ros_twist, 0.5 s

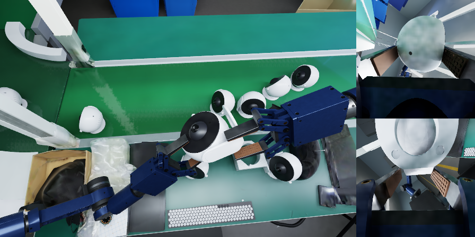R 454 -114 443, -22 90 -37, -35 -43 -83, 59. L 472 -52 381, 43 -76 50, 23 62 75, 73. Camera 367 1 780, 40 -2 -92, -3 -100 1

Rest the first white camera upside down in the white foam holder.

right_twist: {linear: {x: -0.002, y: 0.009, z: -0.002}, angular: {x: 0.00, y: 0.00, z: 0.00}}
right_gripper: {position: 0.057}
left_twist: {linear: {x: 0.000, y: 0.000, z: 0.000}, angular: {x: 0.00, y: 0.00, z: 0.00}}
left_gripper: {position: 0.033}
